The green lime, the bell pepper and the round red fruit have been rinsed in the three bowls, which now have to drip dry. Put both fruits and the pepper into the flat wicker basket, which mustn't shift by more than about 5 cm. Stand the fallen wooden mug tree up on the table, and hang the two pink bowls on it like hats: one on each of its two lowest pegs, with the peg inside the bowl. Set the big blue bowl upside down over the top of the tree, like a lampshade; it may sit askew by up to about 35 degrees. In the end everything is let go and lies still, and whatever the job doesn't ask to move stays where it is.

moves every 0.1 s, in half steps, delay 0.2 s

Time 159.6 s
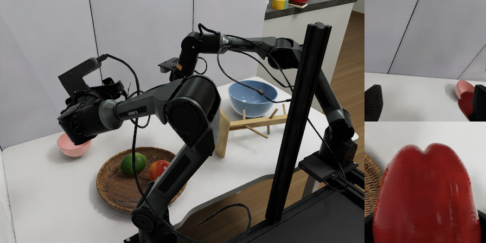C534 R494638477473596502553513584072 L448598440493521598589458516078

R426528349517432510490
R432532349518430512490
R434538348521430513490
R438550359522432515490
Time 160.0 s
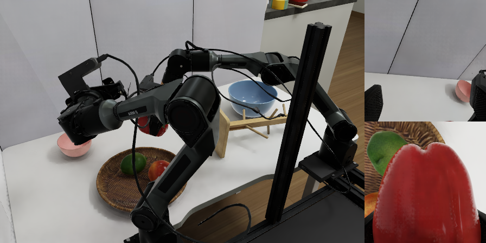C534 R482642450469595497516508598072 L448598440493521598589458516078

R442562368524436516490
R451582403521450513490
R456594434518462512490
R464598477510480509490
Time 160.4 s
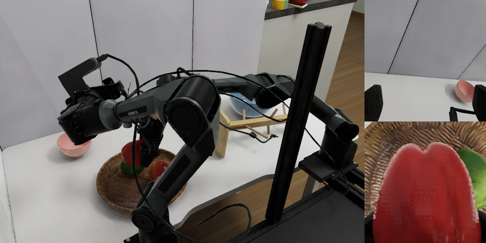C534 R474651425465594494478498598072 L448598440493521598589458516078

R469596503507492506490
R475570513502500505490
R481550517
R484522518
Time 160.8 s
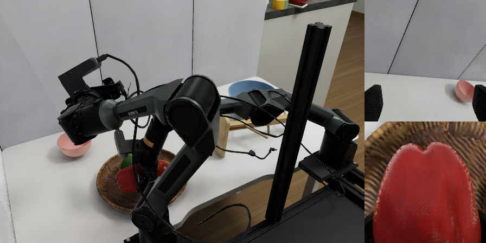C534 R472667421465594494470495595072 L448598440493521598589458516078

R486508517
R489506516
R489506514
R489506514
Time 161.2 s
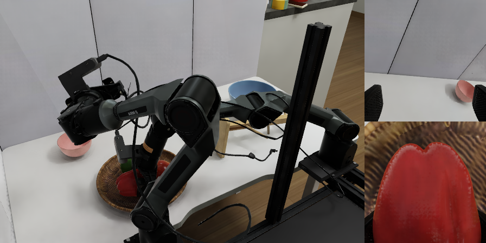C534 R471668421464593494470495595072 L448598440493521598589458516078

R489506514
R490506513
R492506512
R493504509
R498504505
hold
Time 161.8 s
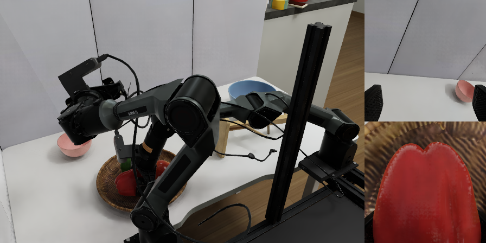C534 R470669423463593494471494596072 L448598440493521598589458516078

hold
hold
hold
hold
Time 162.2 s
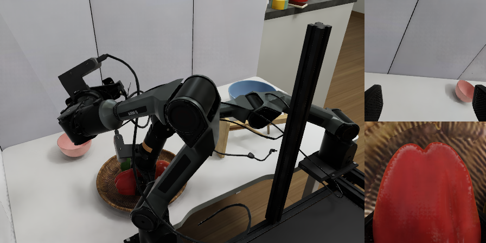C534 R470669423463593495471494596072 L448598440493521598589458516078

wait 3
R499500498
R499504498
hold
R502504499
R511480500500500500514
R520456500500500500514
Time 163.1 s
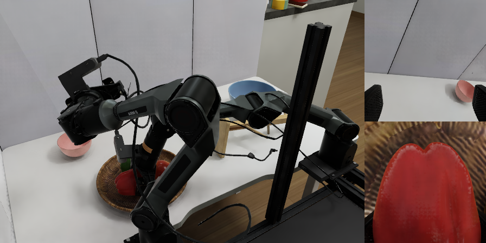C534 R470670423463593495471494595072 L448598440493521598589458516078

R535416505497506499511
R543386508492512501500
R549388518480530498500
R553402527471548493500
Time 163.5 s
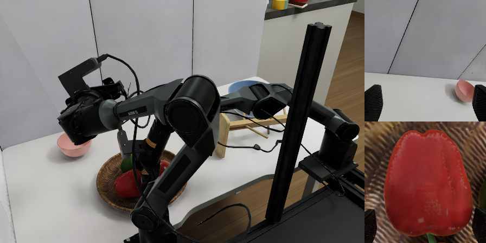C534 R475661424464593495472495596084 L448598440493521598589458516078

R555432541459566485500
R559456555454578479500
R563466564453582477473
R568468566455582476473
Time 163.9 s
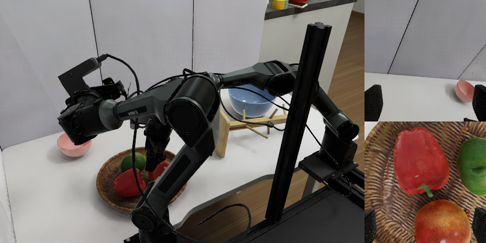C534 R482646429465593490502512599084 L448598440493521598589458516078

R571466567457582477485
R573464567459580476500
R576464565460580478500
R579464566461580480500
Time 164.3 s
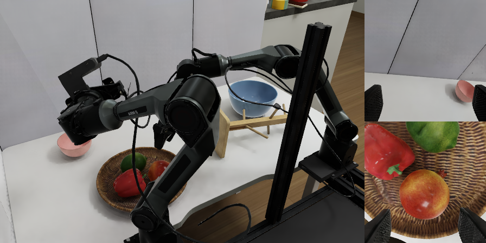C534 R492641442469594485549529582058 L448598440493521598589458516078

R583464564461582480500
R583464564462582482500
R587466565462582482500
R588470566464582483500
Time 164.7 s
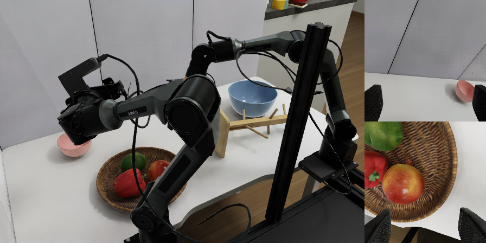C534 R505635454469593481581536546058 L448598440493521598589458516078

R592476565464584483500
R592480565465584485500
R593488564468584486500
R593496564468584488500
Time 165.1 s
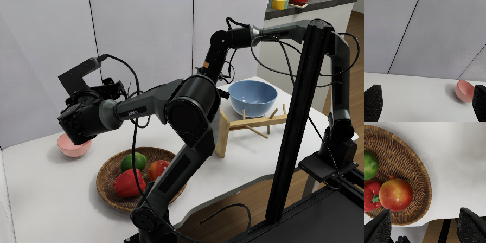C534 R519630466467592480594533497058 L448598440493521598589458516078

R593508562468584488500
R588516562471586489500
R583530555472586490500
R579540551472588490500
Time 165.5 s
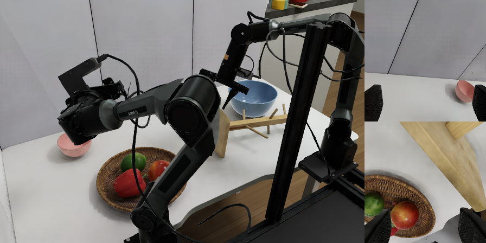C534 R535631478465592483584522450058 L448598440493521598589458516078

R568556540470586491500
R556566532468584492500
R535560520473568494500
R520550511479554496500
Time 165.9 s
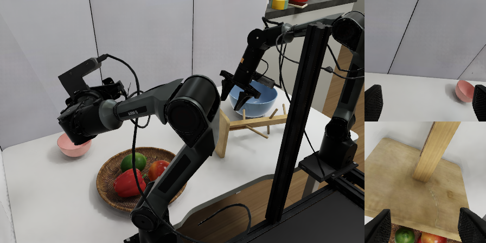C534 R548640485464592487552509415058 L448598440493521598589458516078

R505528502487530499500
R498514496491512500500
R498506495493504499500
R500506496493504499500
